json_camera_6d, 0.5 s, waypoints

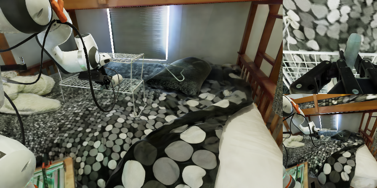R -220 -45 987, 14 65 74, -95 -11 28, 21. Camera 846, -5 -87 -48
{"arm": {"position": [-0.220, -0.045, 0.987], "rotation": [-0.268, 0.748, -0.608, -0.953, -0.111, 0.283], "gripper": 0.021}}

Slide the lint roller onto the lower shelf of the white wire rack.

{"arm": {"position": [-0.213, -0.051, 1.003], "rotation": [-0.248, 0.768, -0.591, -0.957, -0.098, 0.274], "gripper": 0.006}}
